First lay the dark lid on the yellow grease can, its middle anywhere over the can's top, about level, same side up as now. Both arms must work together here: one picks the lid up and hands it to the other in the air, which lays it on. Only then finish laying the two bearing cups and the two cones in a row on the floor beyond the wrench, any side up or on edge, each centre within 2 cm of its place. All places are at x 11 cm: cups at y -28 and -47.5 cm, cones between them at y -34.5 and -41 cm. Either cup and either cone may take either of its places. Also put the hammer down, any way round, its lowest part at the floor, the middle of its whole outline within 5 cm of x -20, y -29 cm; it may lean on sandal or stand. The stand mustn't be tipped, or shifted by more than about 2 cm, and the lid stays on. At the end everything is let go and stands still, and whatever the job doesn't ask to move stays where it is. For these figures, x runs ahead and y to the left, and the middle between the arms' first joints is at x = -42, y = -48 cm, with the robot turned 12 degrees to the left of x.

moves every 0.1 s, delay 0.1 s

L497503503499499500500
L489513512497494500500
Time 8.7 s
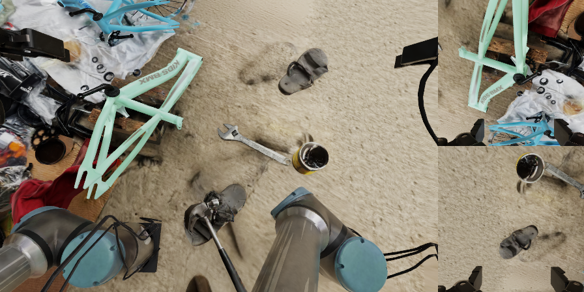C571 R595584320501587549400499504088 L416583325501588548400500502088

L475530524494488499500
L456550537491480498500
L433574546487473497500
L408598548484466496500
L422582537487472496500
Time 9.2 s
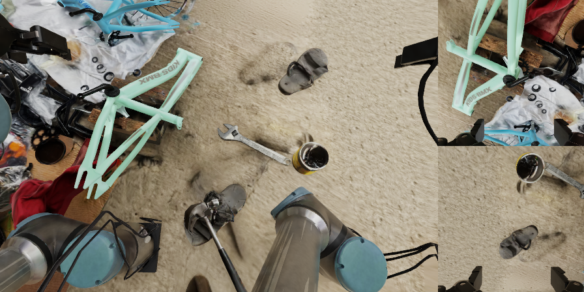C571 R595584320501587549400499504088 L407593333496591542401501488088

L403599528485468495500
L426575516489476496500
L406595507487471494500
L427574502490478495500
L406597490488472493500
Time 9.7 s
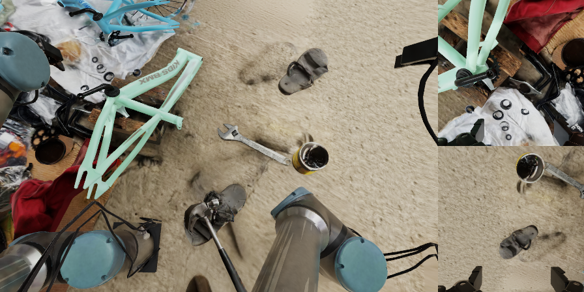C571 R595584320501587549400499504088 L381620341490596526409502458088

L428575488491478495500
L410597473489472493500
L431575476492479494500
L419593461491474492500
L415604447490471491500
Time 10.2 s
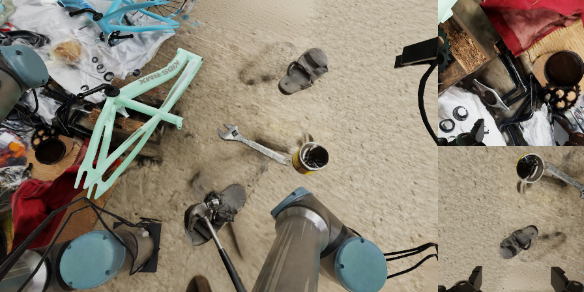C571 R595584320501587549400499504088 L357645337491599513423501436088

L431585454492476493500
L434587445492476492500
L445578446493479493500
L456564453495482494500
L470545466496488495500
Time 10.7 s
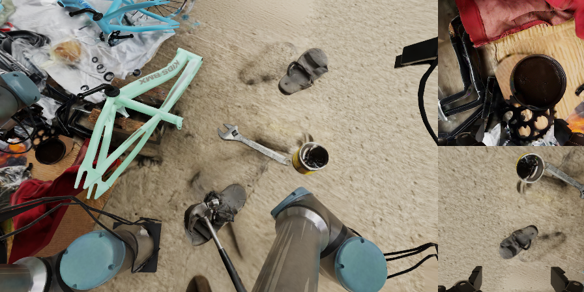C571 R595584320501587549400499504088 L336671322497600503441500419088

L482528478498492497500
L491515488499496498500
L496507494
L498504497
L499502499
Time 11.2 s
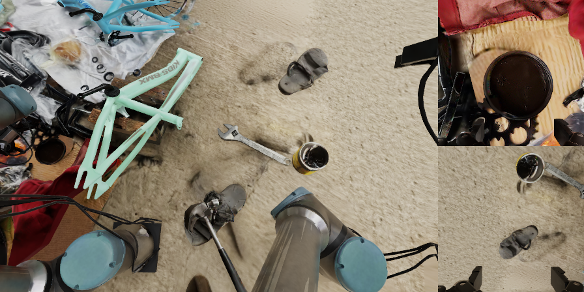C571 R595584320501587549400499504088 L330680315500600500448500414088

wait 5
L500500500
L500501500
L500502501
L500503500
L500504500
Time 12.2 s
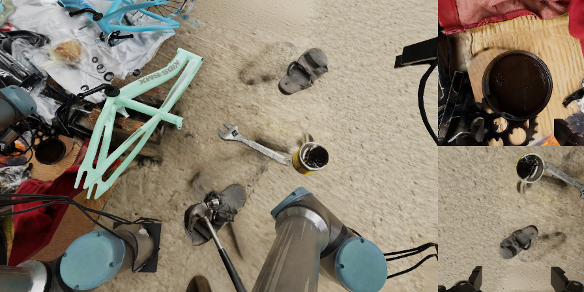C571 R595584320501587549400499504088 L330681315500600500449500414088

L500505500
L500505500
L500505500
L500505500
L500505499
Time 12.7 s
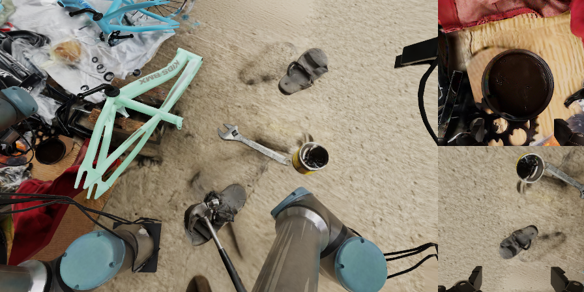C571 R595584320501587549400499504088 L329682316500600500449501414088

L500504499
L501504499
L501504499
L500505499
L500505500
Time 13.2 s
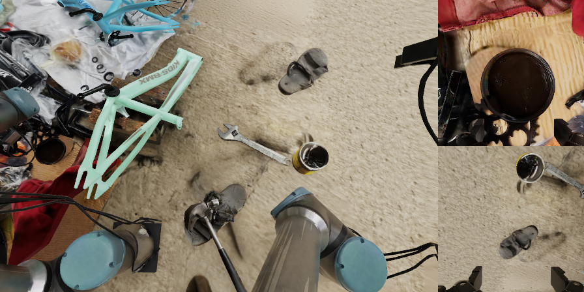C571 R595584320501587549400499504088 L329683315500600500449501414088

L500505500
L500505500
L500505499
L500505499
L500505499
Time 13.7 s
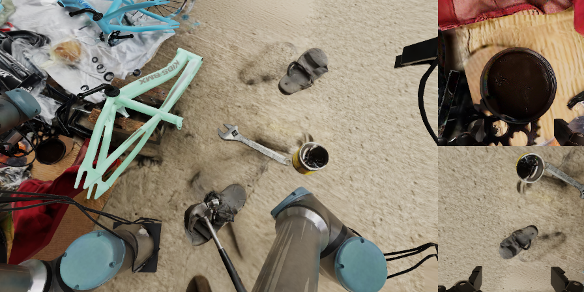C571 R595584320501587549400499504088 L329684316500600500449501414088

L500505499
L500504499
L500504499
L500504499
L500505499
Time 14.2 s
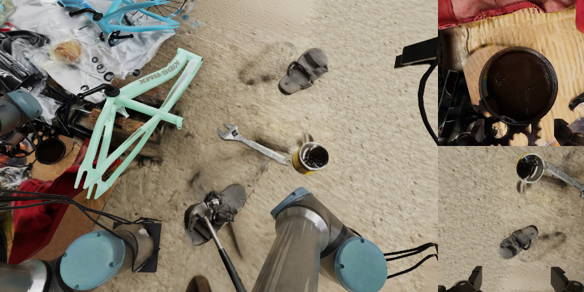C571 R595584320501587549400499504088 L329686316500600500449501414088

L500505499
L500505499
L500505499
L500505499
L500505499
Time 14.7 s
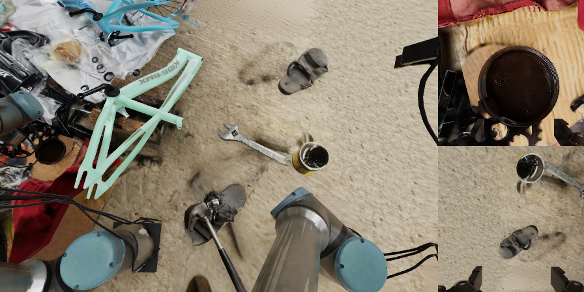C571 R595584320501587549400499504088 L329687316500600500449501414088

L500505499
L500505499
L500504499
L500504499
L500504499
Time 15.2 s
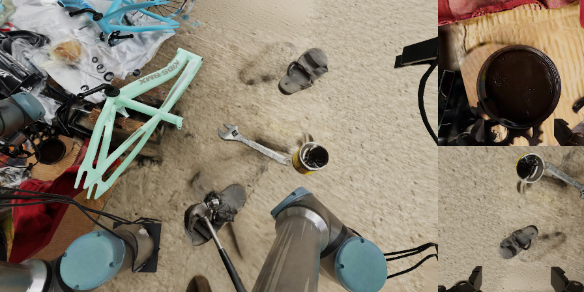C571 R595584320501587549400499504088 L329688316500600500449501414088

L500505499
L500505499
L500505499
L500504499
L500504499
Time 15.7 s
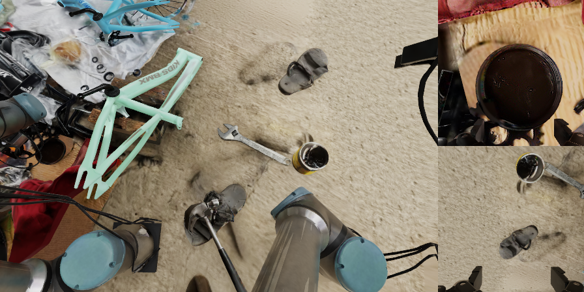C571 R595584320501587549400499504088 L329689316500600500449501414088

L500504499
L500504499
L500504499
L500504499
L501504499
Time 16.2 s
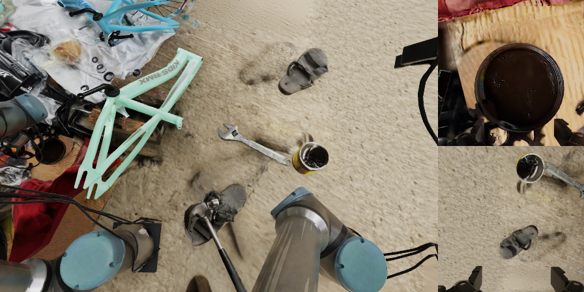C571 R595584320501587549400499504088 L329690316500600500449501414088

L501503499
L502502498
L503501498
L504501497
L504500497
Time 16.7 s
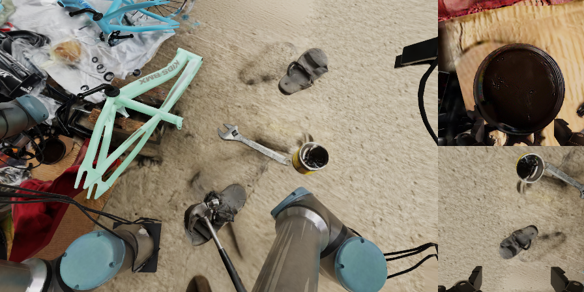C571 R595584320501587549400499504087 L330691315500600500449500414088

L504499498
L504499498
L504499498
L504499498
L504499498
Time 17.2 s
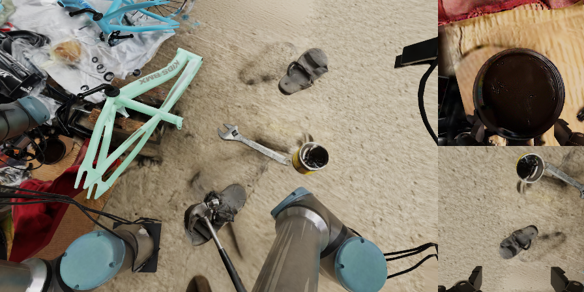C571 R595584320501587549400499504087 L331691314501600500449500414088

L503499498
L503499498
L504499498
L504499498
L504499498
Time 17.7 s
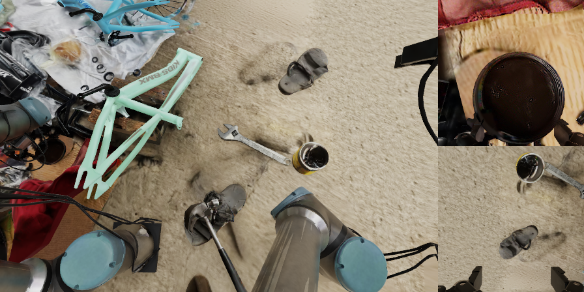C571 R595584320501587549400499504087 L332691314501600500449500414088

L504499498
L504499498
L504499498
L504499498
L504499498
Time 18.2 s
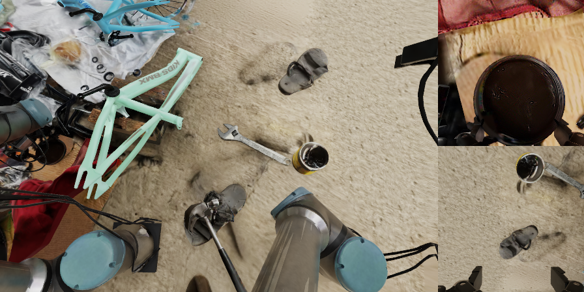C571 R595584320501587549400499504087 L333691313500600500449500414088

L504499498
L504499498
L503500498
L503500498
L503500498
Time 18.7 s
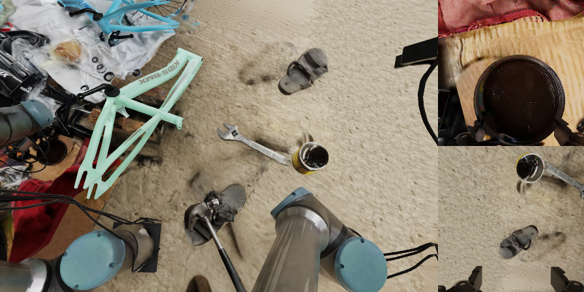C571 R595584320501587549400499504087 L334691313500600500449500414088

L504499498
L504499498
L504499498
L504499498
L504499498
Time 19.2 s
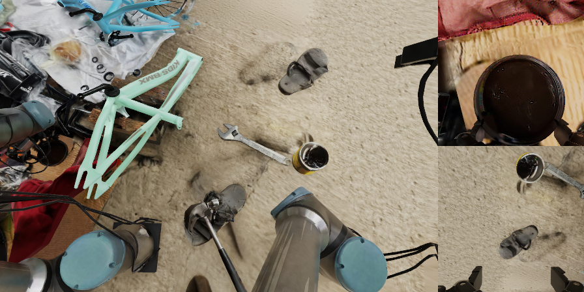C571 R595584320501587549400499504087 L335691312500600500449500414088

L504499498
L504499498
L504499498
L504499498
L504499498
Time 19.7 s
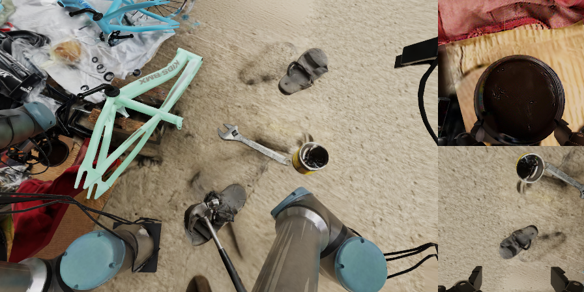C571 R595584320501587549400499504087 L336691312500600500449500414088

L504499497
L504499497
L504499497
L503500498
L503500498
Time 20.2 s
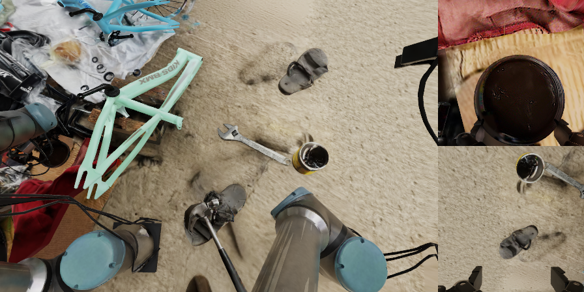C571 R595584320501587549400499504087 L337691311500600500449500414088

L503500498
L504499498
L504499498
L504499498
L504499498
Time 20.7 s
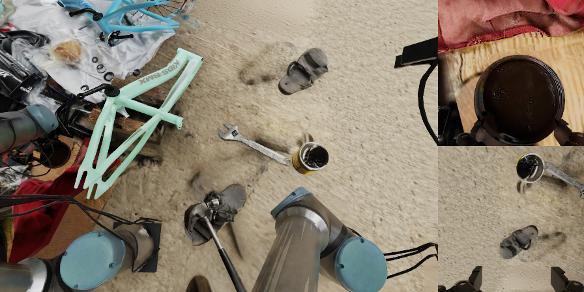C571 R595584320501587549400499504087 L338691310500600500449500414088

L504499498
L504499498
L504499498
L502499499
L500499500
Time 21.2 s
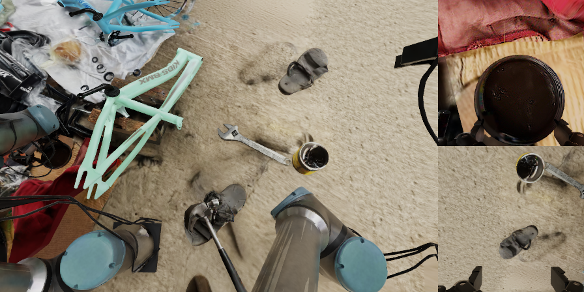C571 R595584320501587549400499504087 L339691310500600500449500414088

L499498501
L498498501
L498498501
L498497501
L498496501
L498496501
L498495501
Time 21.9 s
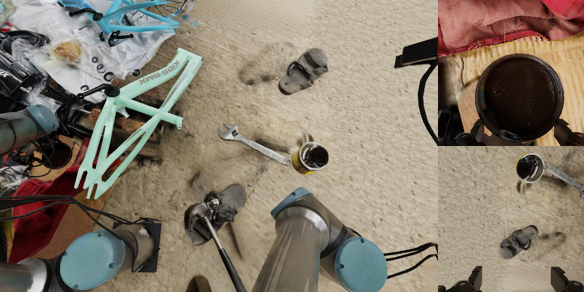C571 R595584320501587549400499504087 L339690310500600500449500414088

L499495500
L499495500
L499495500
L499495500
L499495500
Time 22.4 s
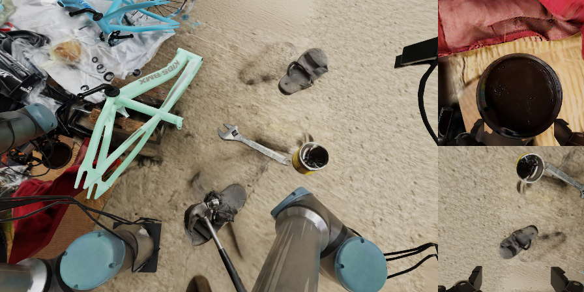C571 R595584320501587549400499504087 L339689310501600500449500414088

L500495499
L500496499
L500496499501500500500
L500496498
L501496498
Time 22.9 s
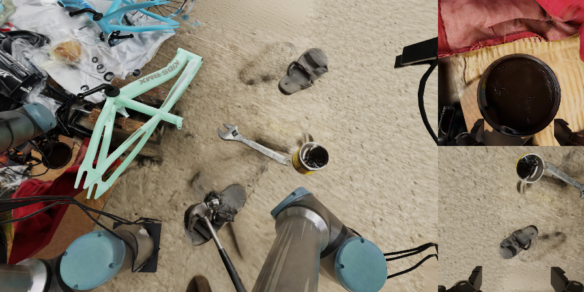C571 R595584320501587549400499504087 L339688310500600500449501414088

L501496497502500499500
L501496497
L501496498
L501497498
L501498497
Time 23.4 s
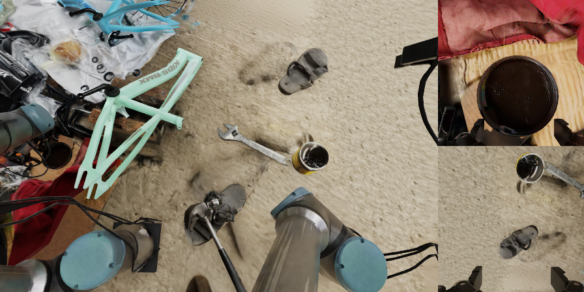C571 R595584320501587549400499504087 L339687309501600502449502414088

L501499496501500499500
L501499496
L502499496
L502499496502500499500
L502499496
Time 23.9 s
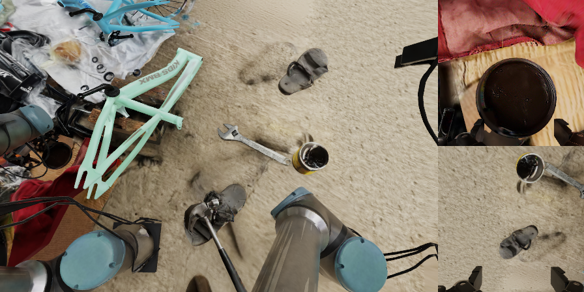C571 R595584320501587549400499504087 L339687308502600503448503414088

L502499496
L501499496
L501499497
L501500497
L500500498
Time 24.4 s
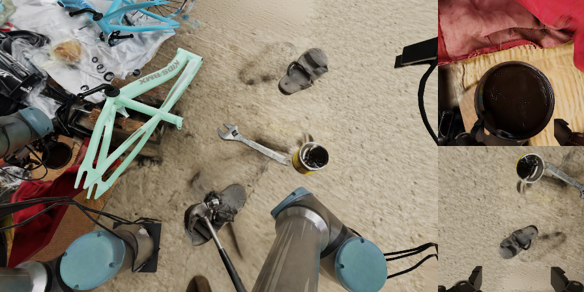C571 R595584320501587549400499504087 L340687307502600504448505414088

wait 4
L499500500
L498500501
L497501502
L496502503
L495502503
L495502503
L497503502
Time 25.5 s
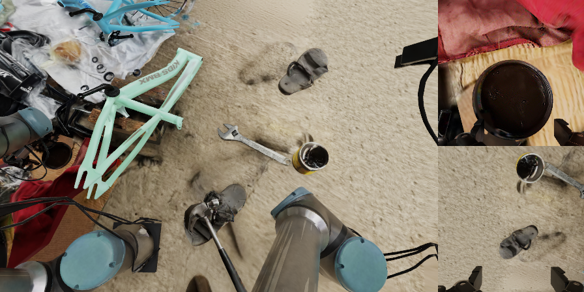C571 R595584320501587549400499504087 L339687307502600504449505414088

L498503502
L499504502
L499504501
L499504501
L499504501
